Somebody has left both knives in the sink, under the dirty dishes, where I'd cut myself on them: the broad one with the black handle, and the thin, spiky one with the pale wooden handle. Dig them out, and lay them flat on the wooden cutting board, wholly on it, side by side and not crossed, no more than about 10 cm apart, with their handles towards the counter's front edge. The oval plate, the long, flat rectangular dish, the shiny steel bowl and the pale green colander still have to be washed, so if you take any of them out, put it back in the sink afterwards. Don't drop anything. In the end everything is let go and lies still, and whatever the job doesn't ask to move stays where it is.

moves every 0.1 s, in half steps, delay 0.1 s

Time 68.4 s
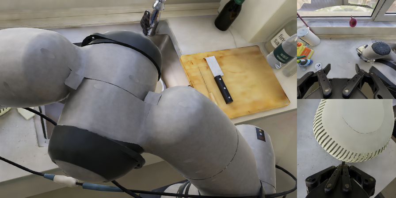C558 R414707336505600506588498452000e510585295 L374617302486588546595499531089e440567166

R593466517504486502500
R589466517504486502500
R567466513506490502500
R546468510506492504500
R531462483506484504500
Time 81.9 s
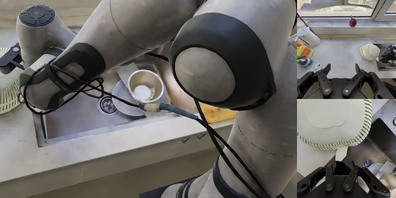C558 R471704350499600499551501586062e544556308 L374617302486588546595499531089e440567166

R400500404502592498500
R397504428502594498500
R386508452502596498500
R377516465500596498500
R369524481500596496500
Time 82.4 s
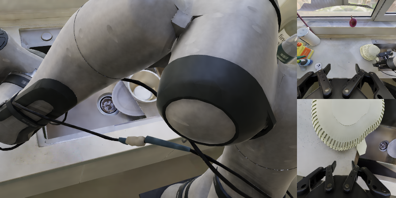C558 R454701330499600500589501546062e536557299 L374617302486588546595499531089e440567166

R364530491500594496500
R362534507500594496500
R363536517500594496500
R367536535500592496500
R372538547502592496500
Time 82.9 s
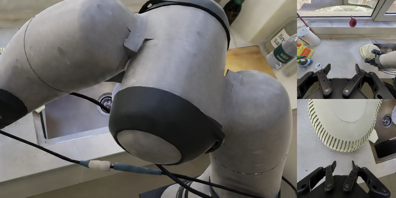C558 R433702327499600499599501489062e525566296 L374617302486588546595499531089e440567166

R376538565502592496500
R381540575502592496500
R395540576502586496500
R407540574502580496500
R446540564504554498500
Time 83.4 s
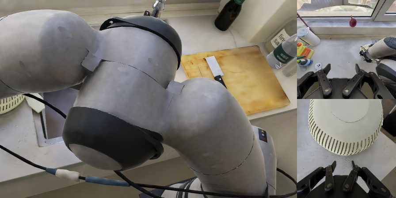C558 R415703338499600498578500437062e514580298 L374617302486588546595499531089e440567166

R482538557504532498500
R510532546504516498500
R526524541502508498500
R531518539502506498500
R537518537
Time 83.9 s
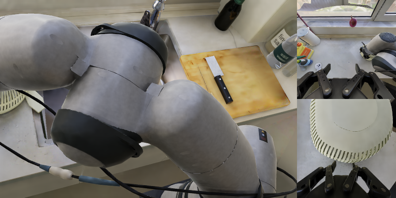C558 R414706348500600500566500425062e511587300 L374617302486588546595499531089e440567166

R541516532
R543512530
R531508521
R520506511
R510506502
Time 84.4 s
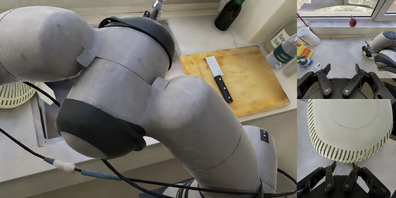C558 R420707354501600500564499424062e513585302 L374617302486588546595499531089e440567166

R504508498
R502510498
R500510498
R500510498
R500506498
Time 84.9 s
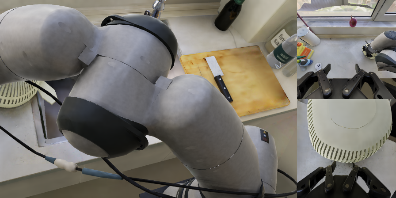C558 R421708354501600500565500424062e513584302 L374617302486588546595499531089e440567166

R498504498
hold
hold
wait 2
R483496479498488500500
R468490457498478500500
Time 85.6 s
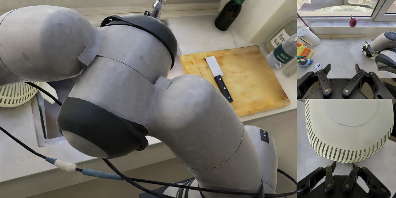C558 R421708354501600500565500424062e513584302 L374617302486588546595499531089e440567166

R490488442500458500500
R516484437500442500500
R556484440502426500500
R590482443502418498500
R614480452504414498500
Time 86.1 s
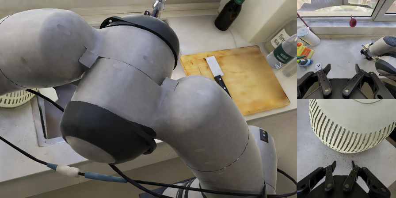C558 R421708343499600499585500448062e515580300 L374617302486588546595499531089e440567166

R626478457502412498500
R637478473502410498500
R642478487502410500500
R644478503502410500500
R643480515502410500500
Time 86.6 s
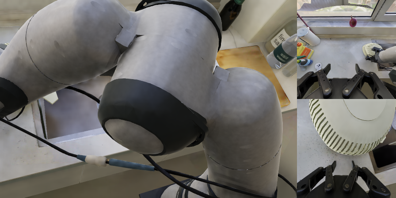C558 R440706336500600499600500501062e526567300 L374617302486588546595499531089e440567166

R643482531504410502500
R642484545506410504500
R634486559508412504500
R627488567510416504500
R597496580510428506500
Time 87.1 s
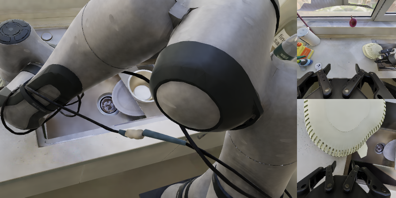C558 R465706343498600501584501554062e539557303 L374617302486588546595499531089e440567166

R569504589510438508500
R539510583508452506500
R521512573506462504500
R504512546504476502500
R493512526502486502500
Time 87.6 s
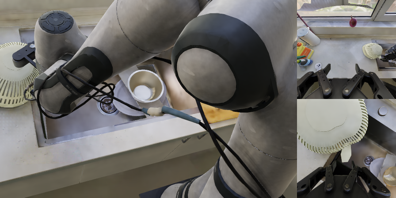C558 R478706357494600504562501579062e546555309 L374617302486588546595499531089e440567166

R487510517502492502500
R484508513
R487506515
R491506516
R493506516
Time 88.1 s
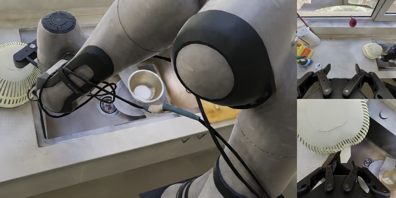C558 R478707358493600504558501581062e546556310 L374617302486588546595499531089e440567166

R492506512
R494504508
R496502502
hold
hold
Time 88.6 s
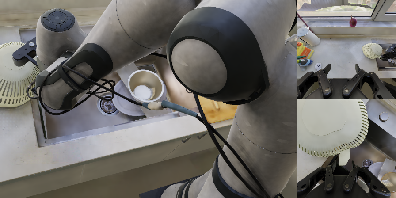C558 R477708360493600505558500582062e545557312 L374617302486588546595499531089e440567166

R502496498
R502496498
R502496498
R502496498
R502496498
R502496498
R502496498
R502496498
R502496498
R502496498
R502498498
R504498498
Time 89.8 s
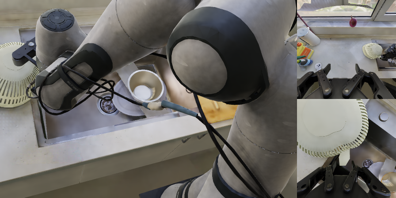C558 R476707360492600505558501581062e545557312 L374617302486588546595499531089e440567166

R504500498
R504500496
R496516502506496508500
R486530509511490516500
R484542513511492514500
R487554515506494510500
R493548516502496504500
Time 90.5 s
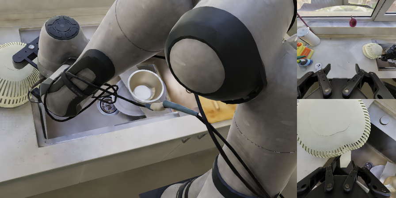C558 R475709360487599508556500583062e545558312 L374617302486588546595499531089e440567166

R493536516
R491522516
R491514520
R491512520504498502460
R493512516502498502460
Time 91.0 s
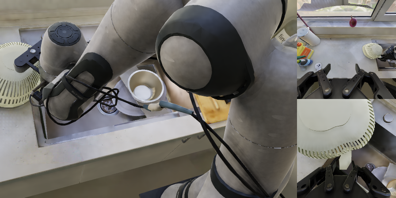C558 R474713361486599508555501583060e543560314 L374617302486588546595499531089e440567166

R494512510502498500460
R496510504500498500460
R498504500500498500462
R498500498500500500472
R500498498500500500482
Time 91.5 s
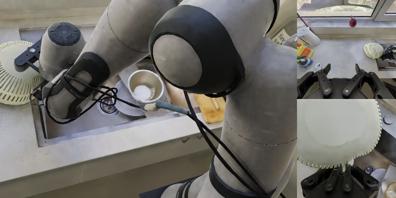C558 R474715362485599509554500584013e541562316 L374617302486588546595499531089e440567166

R500496498500500500492
R502496498
R502496498
R502496498
R502496498
R502496498
R502496498
R502496498
R502496498
R502496498
R502496498
R502496498
hold
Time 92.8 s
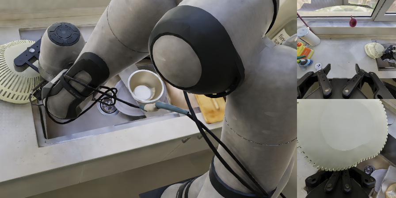C558 R473715362485598509554500584000e541562316 L374617302486588546595499531089e440567166

R504500498
R504500496
R504502496
hold
hold
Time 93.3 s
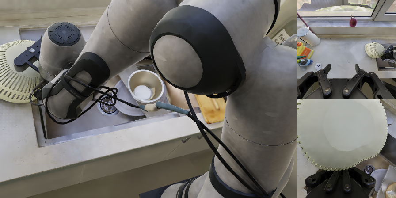C558 R474714362485598509554500584000e541562316 L374617302486588546595499531089e440567166

hold
hold
hold
hold
R494494502
R488488504
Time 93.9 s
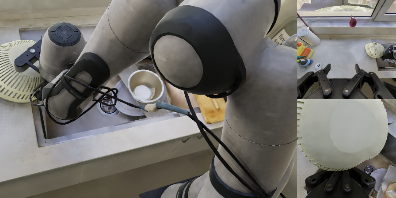C558 R474714362485599509554500584000e542562315 L374617302486588546595499531089e440567166

R484482505
R480480505
R478478505
R476478505
R474482507
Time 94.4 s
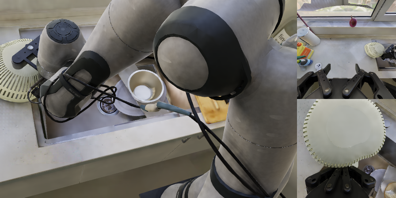C558 R472711363484598510554500584000e542561314 L374617302486588546595499531089e440567166

R470486509
R468490509
R466494509
R472500507
R480504505
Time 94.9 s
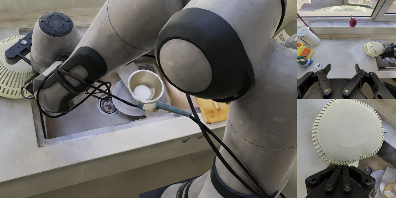C558 R468708364484598510554500584000e542560313 L374617302486588546595499531089e440567166

R486508505
R488510504
R490510504
R490510504
R490510504
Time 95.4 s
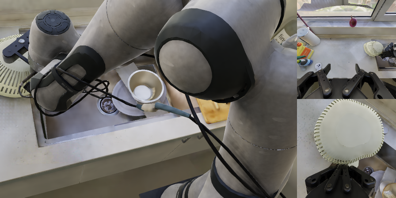C558 R467707364485598510554500584000e542560313 L374617302486588546595499531089e440567166

R490510504
R494508502
R496506502
hold
hold
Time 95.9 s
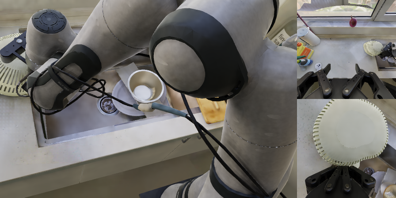C558 R466709364485599509554500584000e541561314 L374617302486588546595499531089e440567166

R502496500
R504496500
R504496500
R504496500
R504496500
R504496498
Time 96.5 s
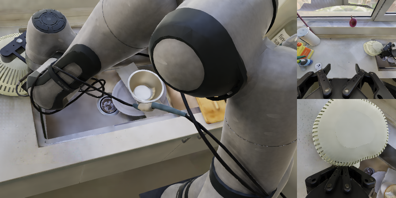C558 R466709365485599509555501584000e541562315 L374617302486588546595499531089e440567166

R502496498
R502496498
R502496498
R504496498
R504496498
R504498498
R504498498
R504500498
R504500498
hold
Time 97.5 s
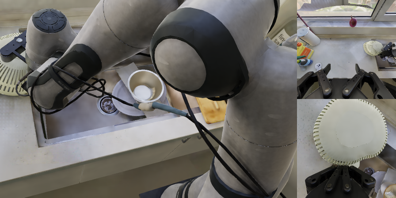C558 R466709365485598509555501584000e541561314 L374617302486588546595499531089e440567166

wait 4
R490500502
R478500505
R468500507
R458500510
R464502507
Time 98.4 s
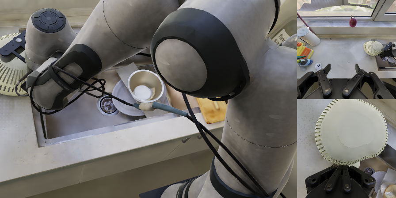C558 R465708364485598509554501584000e541561314 L374617302486588546595499531089e440567166

R470506507
R476510507
R482512507
R482514507
R484512505
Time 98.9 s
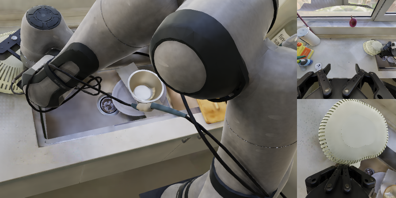C558 R463707365485598509554501584000e541561314 L374617302486588546595499531089e440567166

R488510504
R494506504
R498502504
R502500504
R504498502
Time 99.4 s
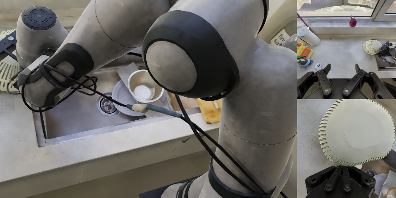C558 R460709365485599509554501584000e539563315 L374617302486588546595499531089e440567166

R506496502
R504496500
R504496500
R504496498
R502496498
R502496498
R502496498
R504496498
R504496498
R504498498
R504498498
R504498498
R504500498
R504500498
R504500498
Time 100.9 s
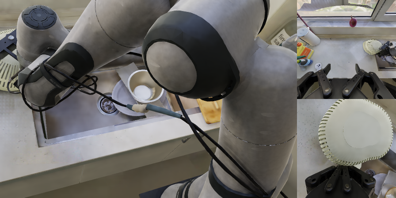C558 R460708366485598509554500584000e539563315 L374617302486588546595499531089e440567166

hold
hold
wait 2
R504500498
R510500494
R508500494
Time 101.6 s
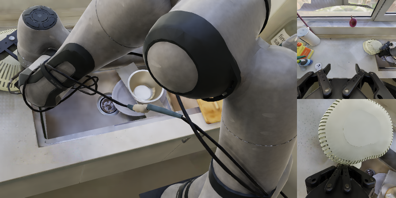C558 R461708365486599509554500584000e539563315 L374617302486588546595499531089e440567166

R506500496
hold
hold
hold
R520498497504500506500
R542496490506498508500
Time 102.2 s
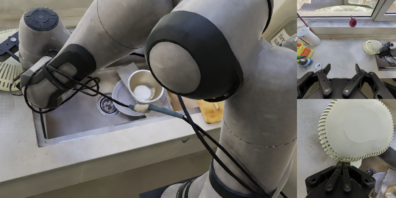C558 R463708364486599509554500584000e540562314 L374617302486588546595499531089e440567166

R556498500506496510522
R560498510504496508522
R559498526504494508540
R553498534504492508531
R541498532502492508537
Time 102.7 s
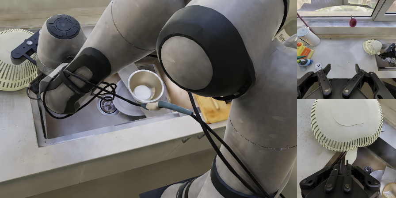C558 R472709366483598512554500584027e544560314 L374617302486588546595499531089e440567166

R533498527502492506528
R517498517500492506518
R504496508500494506509
R494496500500494506500
R492496498500496504500
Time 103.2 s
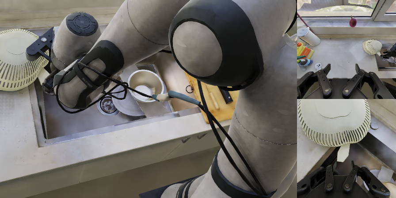C558 R479709370481597512552500585060e548559317 L374617302486588546595499531089e440567166

R492496498
R492496500
R494498502
hold
hold
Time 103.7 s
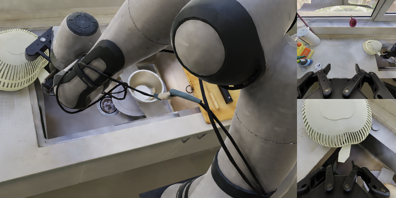C558 R478709370480597512551500586060e548559318 L374617302486588546595499531089e440567166

hold
hold
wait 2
R490516500492508504500
R480530503484514507500
R472540507478518509500
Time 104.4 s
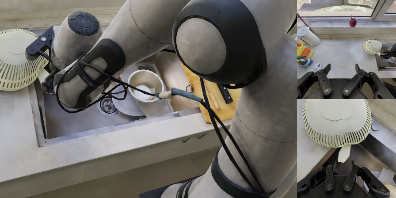C558 R477709370479597511552502585060e549560319 L374617302486588546595499531089e440567166

R467548515476518509500
R465544523482514505500
R463540523486508503500
R463532523492504500500
R461528519494502500500
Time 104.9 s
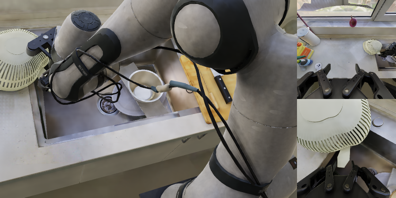C558 R474714372475597504559512580060e550565326 L374617302486588546595499531089e440567166

R471520515
R478518509494500498500
R486514505494500496500
R488512502496500496500
R490510502
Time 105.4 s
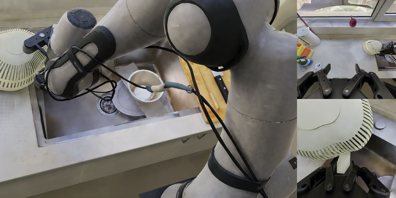C558 R471716374474596504559513580060e549568328 L374617302486588546595499531089e440567166

R492510500
R492510500
R494508502
R498506504
R502504504
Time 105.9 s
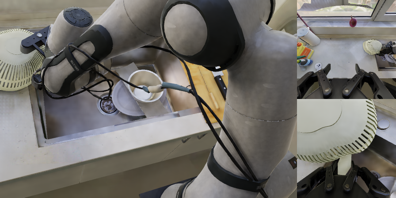C558 R469717373475597502559514580060e548569329 L374617302486588546595499531089e440567166

R504502504
R504500502
hold
hold
hold
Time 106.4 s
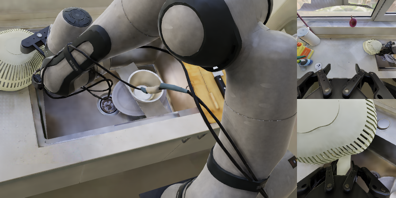C558 R469717374475597502559513580060e547569329 L374617302486588546595499531089e440567166

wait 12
R502498500500500500478
R502498498500500500478
R502498498500500500482
R502500498500500500490
R502500498500500500490
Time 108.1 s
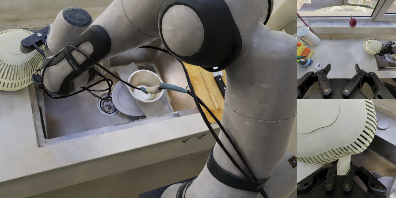C558 R469717374475597502559513580048e547569329 L374617302486588546595499531089e440567166

R502500498500500500490
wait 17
R504480500500500498490
R506462500502500494490
R510448500502500492490
R512438498504500490490
R510450498502502490490
R508466496502502492490
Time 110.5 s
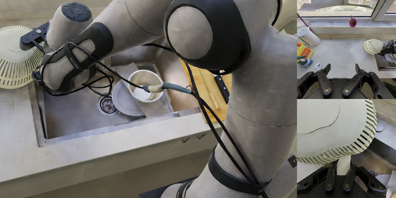C558 R470712374477597503559511580048e548565326 L374617302486588546595499531089e440567166

R506482496500502494490
R506494496
R506498498
R504498500
hold
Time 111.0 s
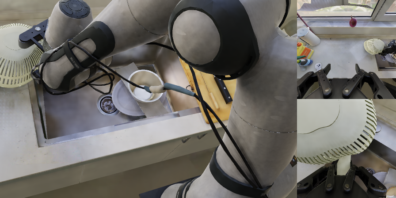C558 R471709374479598504559510580048e549563323 L374617302486588546595499531089e440567166

R498496502
R496496502
R496498504
R498500504
R498502504
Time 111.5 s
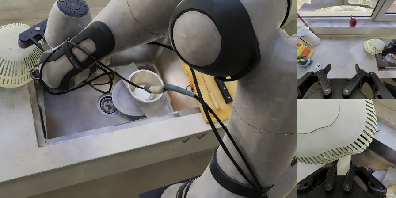C558 R471708373480598504560509580048e549562322 L374617302486588546595499531089e440567166

R498502504
R498502502
R498502502
R498504500
R498504500
R498504500
R498504500
R498504500
R498504500
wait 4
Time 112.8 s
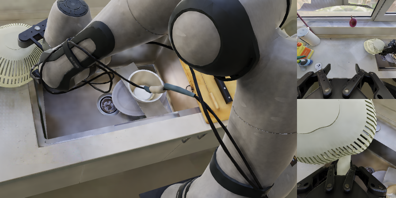C558 R471709374480598504560509580048e549562322 L374617302486588546595499531089e440567166

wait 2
R524496495500502500490
R550494490
R595490482500506498490
R635482475502508498490
R661472468502510498490
